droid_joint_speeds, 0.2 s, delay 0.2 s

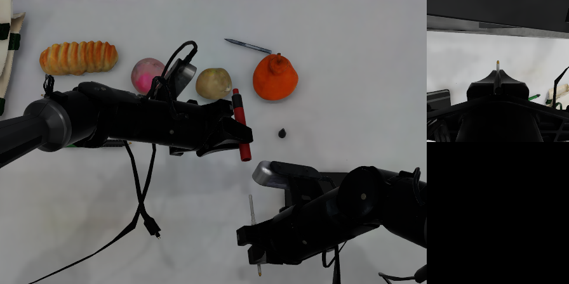R joints 38 92 -41 49 37 -2, 159 -38 160, -8 51 -86, -6 86 51, 3. L joints -26 112 -62 -85 42 35, 323 -14 192, 11 -83 -55, -3 55 -84, 14. Camera -1 6 841, 44 2 -90, 0 -100 -3

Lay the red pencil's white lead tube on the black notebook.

[0.02, 0.00, 0.00, -0.03, -0.01, 0.01, 1.00, 0.00, 0.01, -0.01, 0.01, 0.00, -0.01, 1.00]
